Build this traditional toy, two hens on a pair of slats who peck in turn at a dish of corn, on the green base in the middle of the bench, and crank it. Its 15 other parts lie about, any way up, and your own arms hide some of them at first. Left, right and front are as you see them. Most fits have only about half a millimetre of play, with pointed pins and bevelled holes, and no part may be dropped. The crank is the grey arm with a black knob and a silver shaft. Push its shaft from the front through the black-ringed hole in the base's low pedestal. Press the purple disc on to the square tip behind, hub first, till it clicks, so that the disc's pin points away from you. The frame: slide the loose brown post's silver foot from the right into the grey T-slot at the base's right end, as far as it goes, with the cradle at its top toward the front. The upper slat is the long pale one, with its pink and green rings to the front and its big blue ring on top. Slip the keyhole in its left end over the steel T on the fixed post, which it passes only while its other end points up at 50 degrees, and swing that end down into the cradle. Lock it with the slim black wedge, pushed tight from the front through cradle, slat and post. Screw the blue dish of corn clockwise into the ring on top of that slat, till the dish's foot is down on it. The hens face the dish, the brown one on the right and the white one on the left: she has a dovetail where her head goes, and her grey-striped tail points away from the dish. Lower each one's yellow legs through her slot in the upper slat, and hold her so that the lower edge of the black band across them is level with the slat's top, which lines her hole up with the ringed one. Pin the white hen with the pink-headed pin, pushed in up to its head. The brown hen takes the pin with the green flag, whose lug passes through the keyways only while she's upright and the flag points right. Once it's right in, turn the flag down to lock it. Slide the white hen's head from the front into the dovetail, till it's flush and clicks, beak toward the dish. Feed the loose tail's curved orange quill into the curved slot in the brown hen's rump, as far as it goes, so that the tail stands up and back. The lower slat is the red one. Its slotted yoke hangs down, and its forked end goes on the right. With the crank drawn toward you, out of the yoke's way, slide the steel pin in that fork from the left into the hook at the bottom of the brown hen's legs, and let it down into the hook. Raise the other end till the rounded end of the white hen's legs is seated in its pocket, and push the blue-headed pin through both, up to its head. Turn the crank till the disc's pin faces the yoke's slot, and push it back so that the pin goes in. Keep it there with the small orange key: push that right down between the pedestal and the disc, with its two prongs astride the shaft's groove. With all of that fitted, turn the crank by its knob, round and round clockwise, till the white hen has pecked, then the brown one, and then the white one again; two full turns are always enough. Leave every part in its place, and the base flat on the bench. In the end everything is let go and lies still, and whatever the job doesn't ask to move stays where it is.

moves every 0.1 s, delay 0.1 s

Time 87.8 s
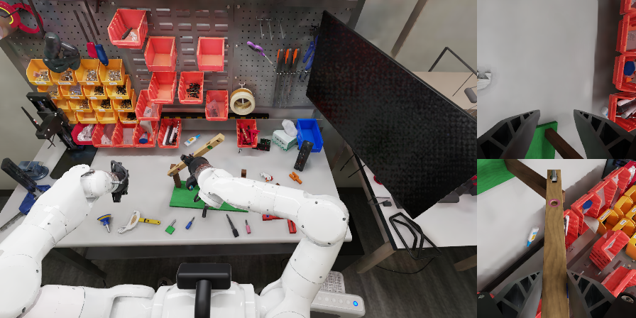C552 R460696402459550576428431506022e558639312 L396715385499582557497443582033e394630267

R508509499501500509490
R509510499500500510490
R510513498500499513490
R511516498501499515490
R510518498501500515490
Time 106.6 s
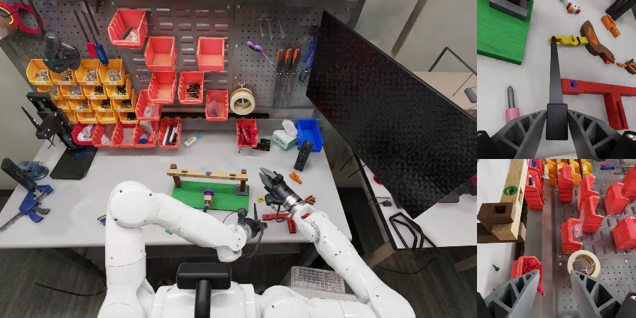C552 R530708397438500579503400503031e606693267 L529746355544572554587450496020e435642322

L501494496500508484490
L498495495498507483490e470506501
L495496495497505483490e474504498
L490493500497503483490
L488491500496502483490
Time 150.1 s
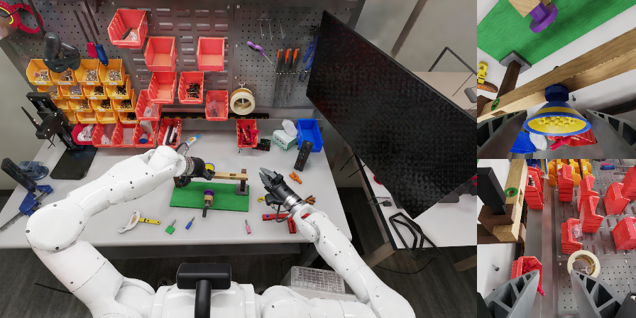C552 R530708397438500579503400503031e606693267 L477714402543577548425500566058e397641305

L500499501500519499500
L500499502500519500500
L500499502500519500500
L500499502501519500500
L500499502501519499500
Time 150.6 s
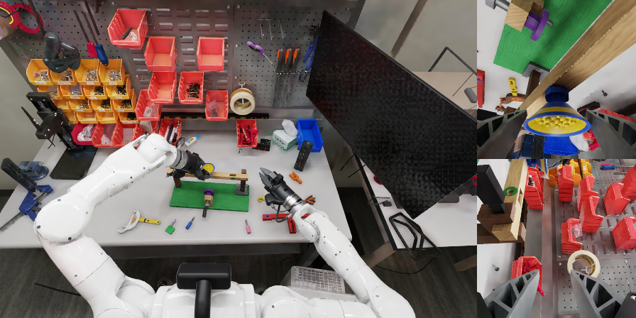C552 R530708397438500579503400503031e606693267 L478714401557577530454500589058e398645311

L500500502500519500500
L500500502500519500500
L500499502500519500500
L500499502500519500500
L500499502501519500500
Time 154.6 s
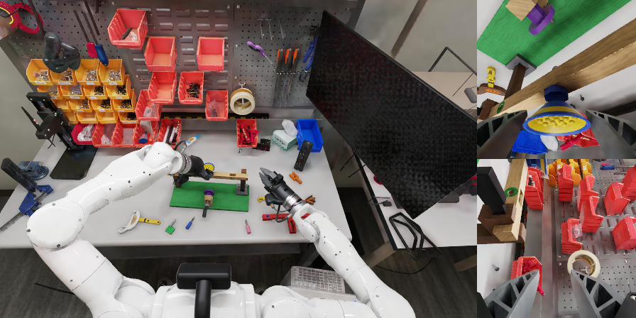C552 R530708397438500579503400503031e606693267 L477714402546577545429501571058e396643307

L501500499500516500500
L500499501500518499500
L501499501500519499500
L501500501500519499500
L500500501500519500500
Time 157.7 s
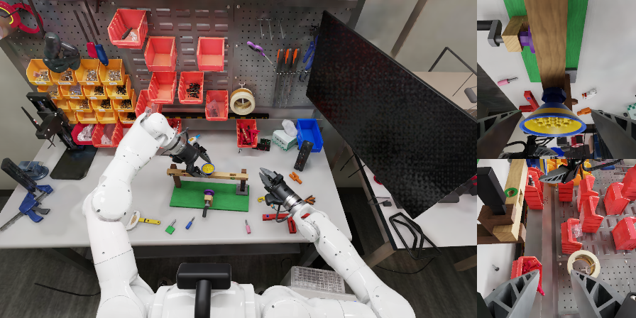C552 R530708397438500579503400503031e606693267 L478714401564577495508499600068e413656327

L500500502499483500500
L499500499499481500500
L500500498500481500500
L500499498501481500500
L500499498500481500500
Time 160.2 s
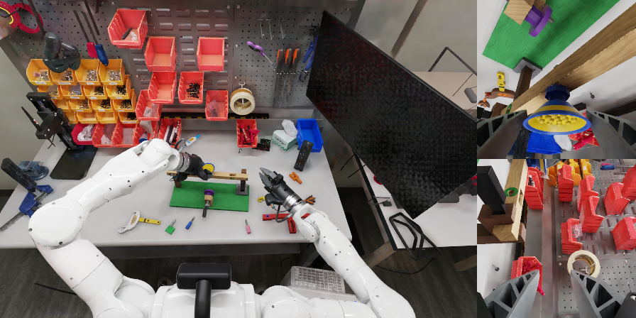C552 R530708397438500579503400503031e606693267 L478714402553576538442500581058e395647309

L499500501500518500500
L499501501500518500500
L499501501499519500500
L499502501499519500500
L499502501500519500500
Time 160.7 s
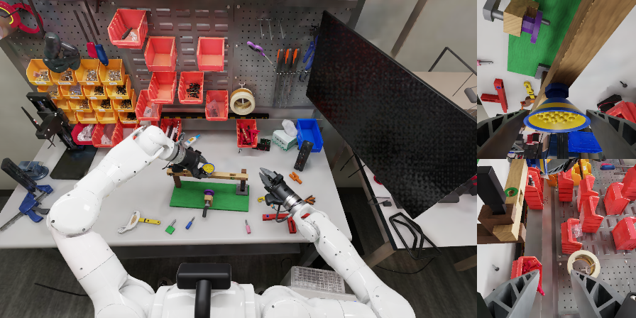C552 R530708397438500579503400503031e606693267 L478713401563576517474500597058e401650317

L499502501500519501500
L499502501500518501500
L500501501500518500500
L500501502500511500500
L501501503
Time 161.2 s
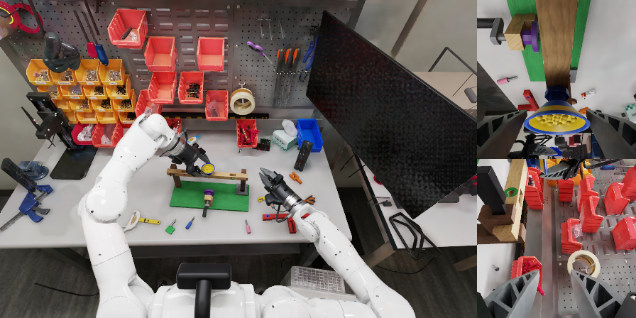C552 R530708397438500579503400503031e606693267 L478714400564577496507500600058e412656327

hold
hold
hold
L501501501500500500514
L501500501500500500514
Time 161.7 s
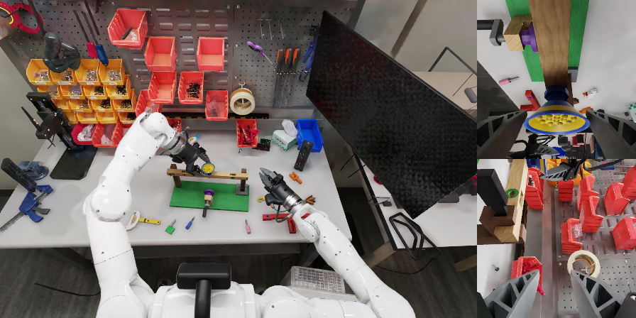C552 R530708397438500579503400503031e606693267 L478714401564577495509500600060e414658329

L501500500499500500509
L502500498
L502500498
L501499498
hold
hold
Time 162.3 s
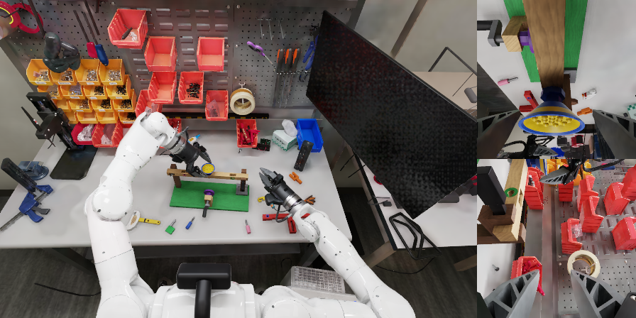C552 R530708397438500579503400503031e606693267 L478714401564577495509500600071e414658329

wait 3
R499501501496503502500 L493489499
R498502502493506504500 L486478497
R495501502491508506500 L482474490501496500478
R495502502489509507500 L481477481501493500478
R494500500492506505500 L487485480500495501487
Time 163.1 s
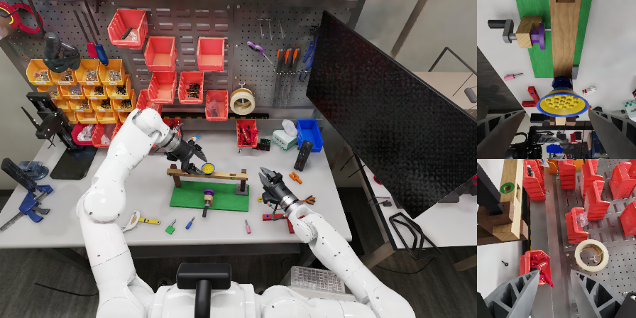C552 R530710399447506584510401513031e606692267 L473707398564576496505501600057e410654325

R494500499493505505500 L483491482500493502500
R495502500491507506500 L473495482500489502500
R494502500491507505500 L468494482500487501500
R493502499492507505500 L470499481499487501500
R494503498491507506500 L469504481499487502500
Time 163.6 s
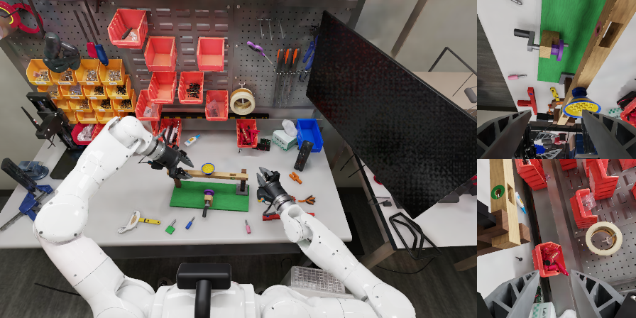C552 R529711399457515589521406526031e606691269 L461703389563578507487502599050e394647308

R493503497491506506500 L471505483499488502500
R495502497492507505500 L473510485499488502500
R495504496492507505500 L472516487500487502500
R494504495492507505500 L470519486499487501500
R495502497495504503500 L483511491500493500500
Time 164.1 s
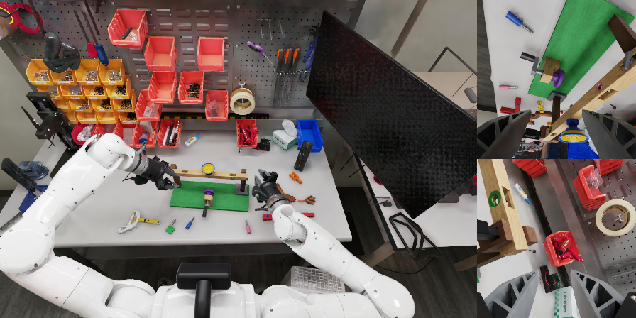C552 R528714398468526591535414537031e606688274 L446708382557580519464503593050e381649293

R495502496495503503500 L483512493500493501500
R498505495493506505500 L477518492500490502500e486512478
R495505494492506505500 L472523489499488501500
R495503496494504503500 L482515491499492501500
R496503496495505504500 L482515492500492501500
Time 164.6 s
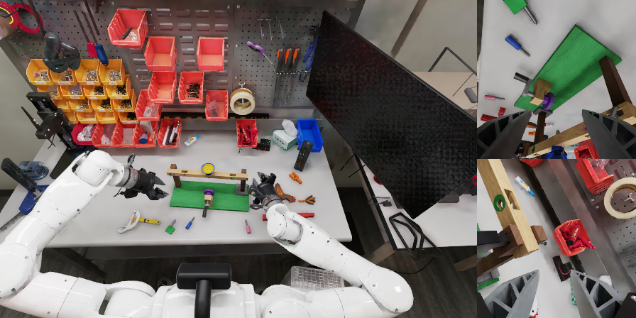C552 R526717396475535590545421543031e605684279 L435717377551581527449504586050e373657282

R497506493493506505500 L477519492500489501500
R495509491491506505500 L474523489499488501500
R496505495494504503500 L484513492500493500500e493514483
R496505494495504503500 L484513493500492500500e495514482
R497509491492507504500 L475519491500489502500
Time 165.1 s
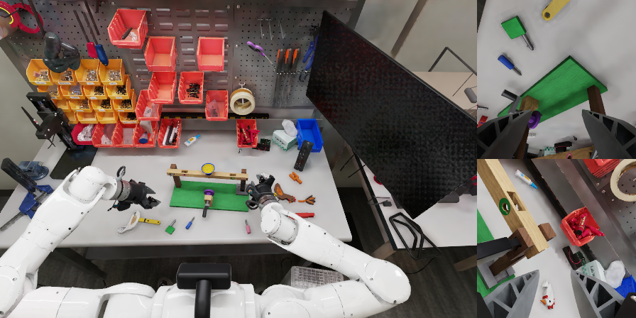C552 R525719393481543588555430546031e603681284 L425725373545583534435504576050e367667272

R495510490491507505500 L475522489500488501500
R495505494495504503500 L487512494500493500500e503489482
R497507493494504503500 L482513493500492501500e508474482
R497510490492506505500 L475521490499488502500
R497510489491507505500 L471526486498486502500
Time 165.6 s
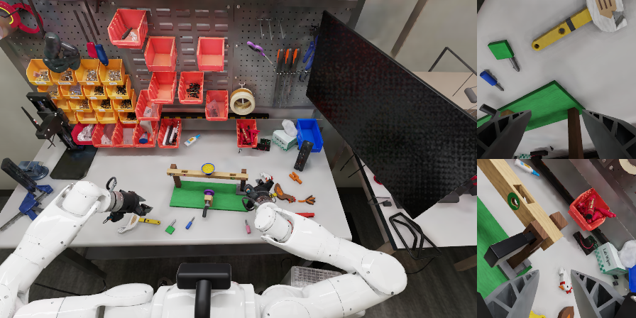C552 R524723389487553584565441548031e602678290 L414734369537583541422503563050e368667262

R497506493494504503500 L483515491499492501500
R497506493495504503500 L484515491499492501500e508482491
R498509490493507505500e494486508 L478519491499489502500e510480490
R496511487491508506500e493483509 L472527486497487503500
R498511487491508505500 L474526486498487501500
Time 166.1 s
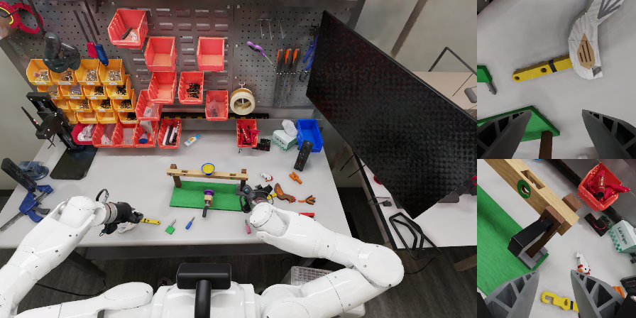C552 R523728384491563577575453547031e599674294 L403743365526585546411502546050e372659255

R498511486491507505500 L474524486499487501500
R497512486491507505500 L473524486498487502500
R496514482489509506500 L485515491499492501500
R496518477487511508500 L496505497
R496520474487512508500
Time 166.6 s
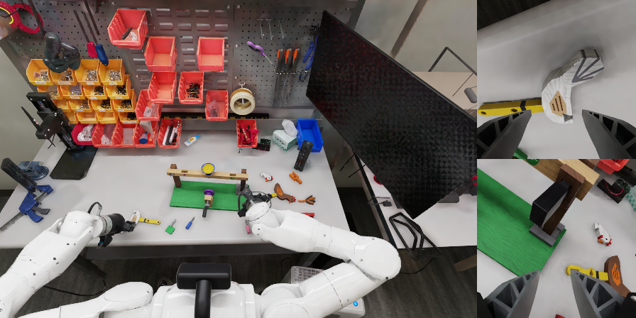C552 R522736375495576565586470542031e597670297 L392753359515586548404501529050e374656252

R496521473487512508500
R496521472487510507500
R497519475489509506500
R498516479491507505500
R499510488495503502500
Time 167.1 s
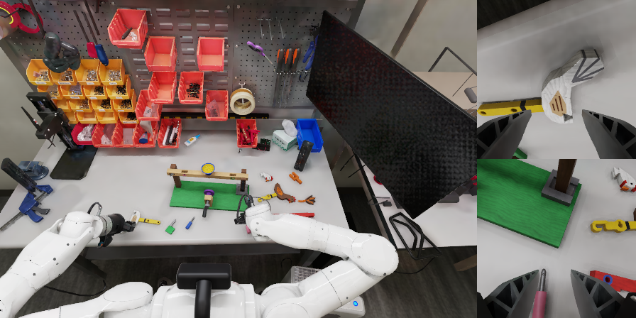C552 R520745363495587549595490528031e595669299 L392753359515586548404501529050e374656251

R499508490496503502500
R498509488495504503500
R499509487495504503500
R500507490496503502500
R499507492496502501500
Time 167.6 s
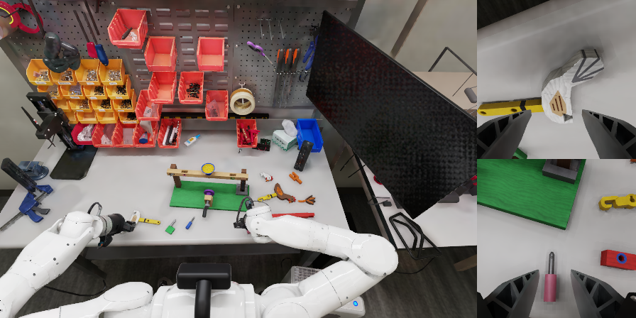C552 R519749357494590543597496523031e596670299 L392753359515586548404501529050e374656251

R499506492497503501500
R500506493497503502500
R499506492497502502500
R499505493497502501500
R499503495
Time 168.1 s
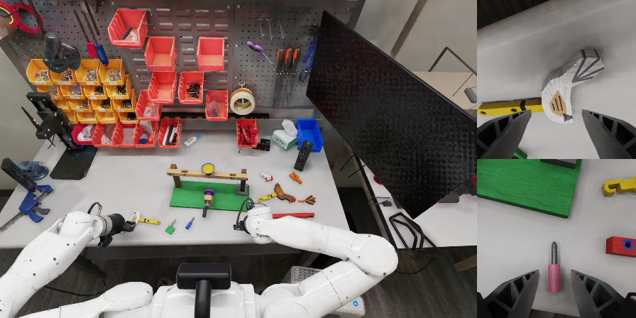C552 R519751355493591540598499519031e596671299 L392753359515586548404501529050e374656251

R500502497
R500502498
R500501498
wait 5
R500508501 L501508501
R500515501500499501500 L501514501
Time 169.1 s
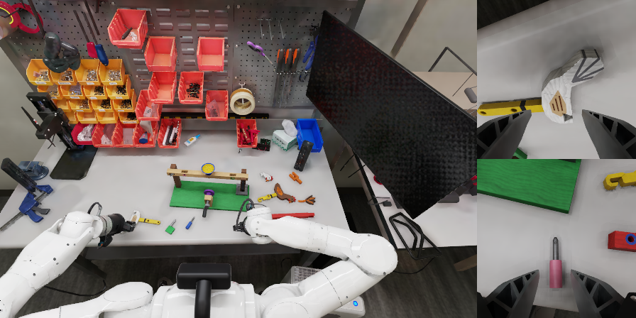C552 R519752353493592538598500518031e596671299 L392753360515586549404500529050e373656252

R501516502 L502517500
R502511501 L501513500
R501509502 L500510500
R500508503 L499509500
R500508502 L499509501
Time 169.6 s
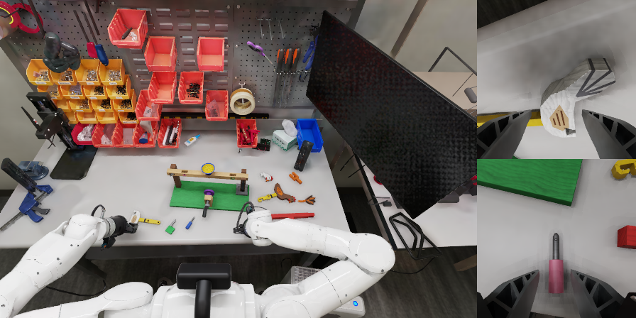C552 R519759353492592538598501519031e596673300 L393759360515586549404501529050e372659254

R501507503 L500509501
R501507503 L499509500
R500506503 L499509500
R500504502500499499469 L499506500499500500460
R500501502501499499469 L500502500499500500460
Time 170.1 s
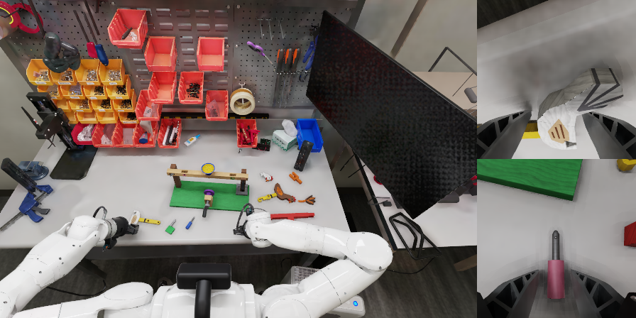C552 R519762354492592538598501519024e596674301 L393763361515586549404501529043e371660255

R500500502501500500482 L500501499499501500465
R501500502501500500485 L501501499500501500467
R501500502501500500485 L500502500500500500467
R501500502501500500485 L500502499500500500467
hold
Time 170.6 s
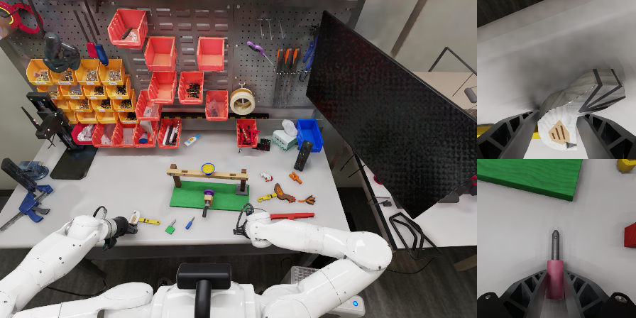C552 R519762354492592538598500519016e596674301 L393763361515586548404501529034e371660255

hold
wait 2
R500492500 L500487499
R500484500 L501473500500501501490
R499480500 L505462508505503504490
R499481501 L509460512508506506490
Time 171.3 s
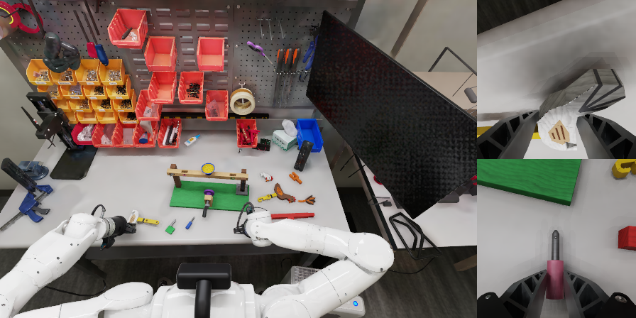C552 R519759354492592539598500519016e596673300 L393757360514587548405500530034e372658254

R499483500 L511464511508506505490
R500489500 L511464512509507506490
R500496500 L512464513510508507490
L513466513510508507490
L513466513510508507490
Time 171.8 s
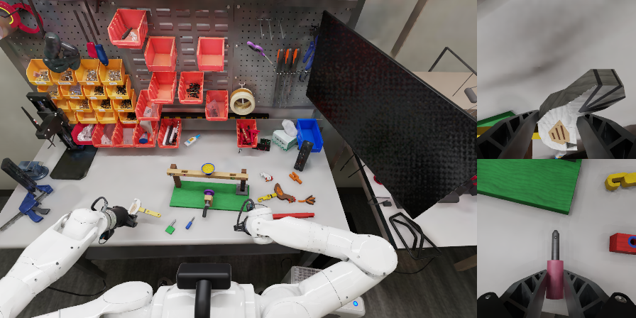C552 R519753354492592539598500519016e596672299 L398741365512581558409485540034e376654248

L514464513510509508490
L512467512509508507490
L513468513510508507490
L515466514512509508490
L513472511510507507490
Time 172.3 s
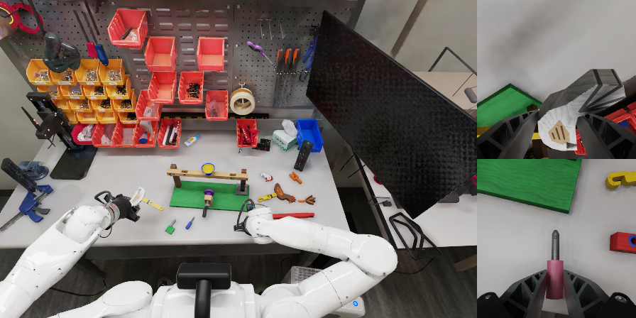C552 R519754354492592539598500519016e596672299 L404726371511572568419467548034e377653245

L513472511510508507490e504496497
L515468514511510509490e504496498
L511477510508507507490
L513479510509507507490
L516475513512510509490
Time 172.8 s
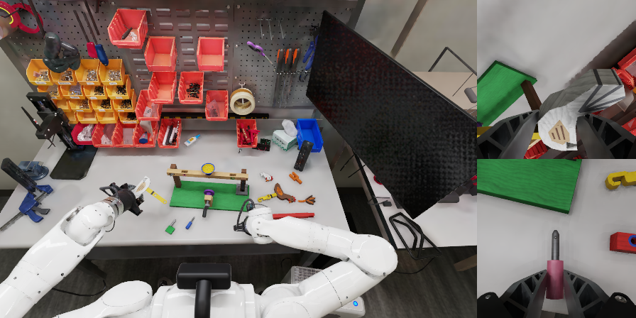C552 R519753354492592539598500519016e596672299 L410714376512562577431449552034e378652244

L520471515513512510490
L520472516513511510490
L520473516514511510490
L521474515513512510490
L520475514513511510490
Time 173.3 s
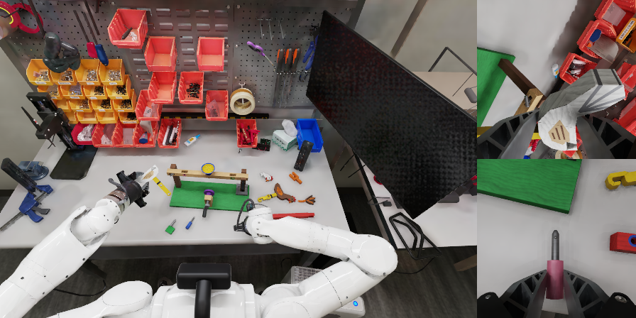C552 R519753354492592539598500519016e596671299 L418701383518547587452427549034e377653246

L519474515513511510490
Re498495501 L519477515513511510490
Re498495501 L518478515513511509490
L519482515513512509490
L518483515513511510490
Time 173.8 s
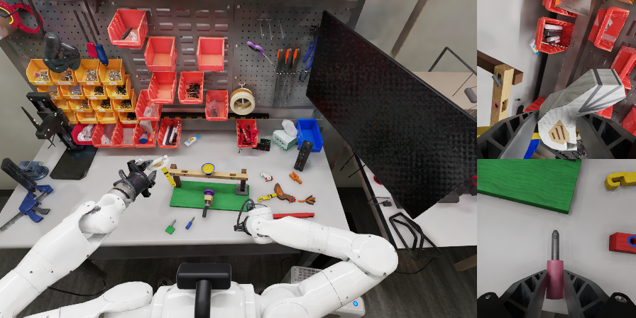C552 R519753354492592539598500519016e596670298 L428691391529531591476411538034e374655252

L518487515513511510490
L519489515513511510490
L518493515512511509490
L519494514512511509490
L510496509508506505490
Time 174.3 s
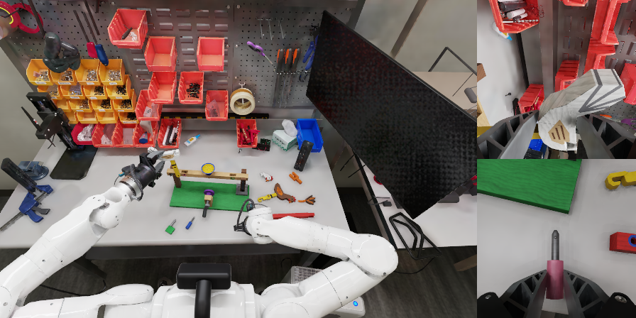C552 R519753354492592539598500519016e596670298 L437686398543517589500402519034e371659262

L509497508507506504490
L512495508508507506490
L510496509507506505490e504491515
L507496505505504503490e507483510
L504502504503503503490
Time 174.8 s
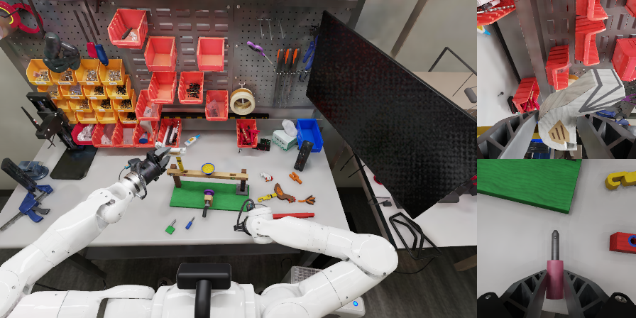C552 R519753354492592539598500519016e596670298 L442685402551510586510401506034e370660269

L505504503503503502490
L504504503503502502490e507486508
L504504502503502502490e510481509
L504505502502502503490
L503505502
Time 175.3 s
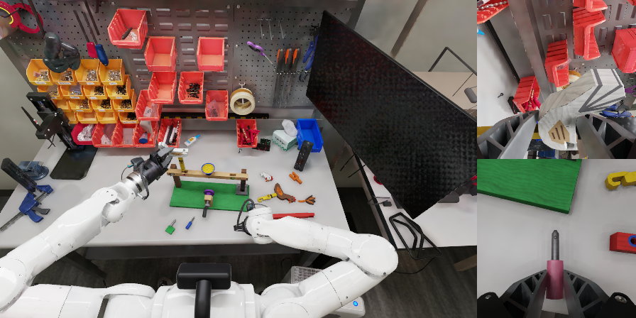C552 R519753354492592539598500519016e596670298 L444688403554508584514401501034e373654273

L502500501e506490505
L501497501e506490503
hold
hold
L501498500
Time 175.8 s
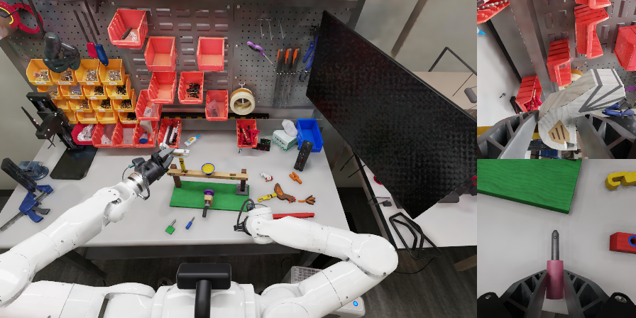C552 R519753354492592539598500519016e596670298 L445689404554508584515401500034e374652275

L501498500
L501498500
L501498500
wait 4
L500503500501501499490
L500506499
L499507499500501499490e507490505
L499506500e511484506
